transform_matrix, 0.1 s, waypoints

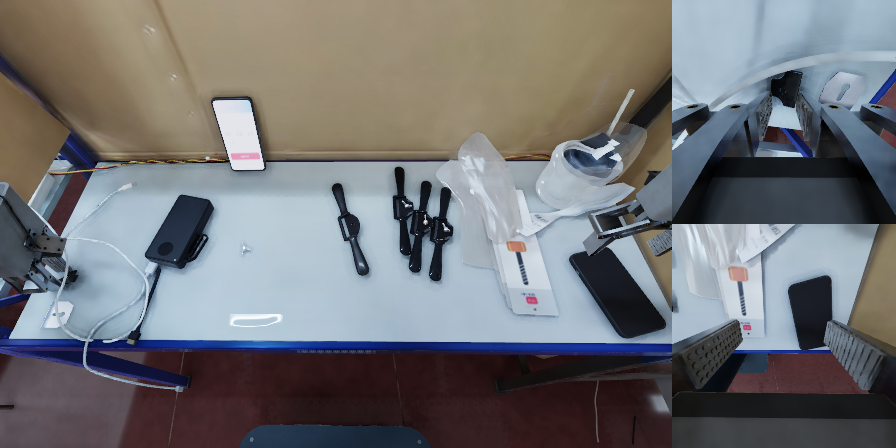R 445 -419 120, -3 -1 -100, 0 -100 1, 81. L 439 475 18, -4 20 -98, -98 -18 0, 27. Camera 232 -21 545, 51 2 -86, 1 -100 -2
right matrix: 0.999 -0.002 -0.033 0.445 -0.003 -1.000 -0.013 -0.419 -0.033 0.013 -0.999 0.120; gripper: 0.081
left matrix: 0.176 -0.984 -0.039 0.439 -0.963 -0.181 0.201 0.475 -0.204 0.002 -0.979 0.018; gripper: 0.027

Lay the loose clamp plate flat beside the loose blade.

right matrix: 0.999 -0.002 -0.034 0.445 -0.003 -1.000 -0.013 -0.419 -0.033 0.013 -0.999 0.120
left matrix: 0.173 -0.984 -0.037 0.439 -0.964 -0.177 0.200 0.475 -0.203 0.001 -0.979 0.018; gripper: 0.038
